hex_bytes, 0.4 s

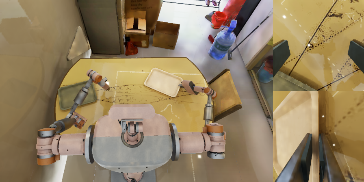R 413 1230 812, -44 67 59, 64 70 -32, 8. L -243 1175 761, 19 95 25, 75 3 -67, 78. Camera 1250, 1 85 52, 100 -2 0

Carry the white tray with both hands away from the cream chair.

800800800800800800FFFDDCBEFA4381BABBE97000
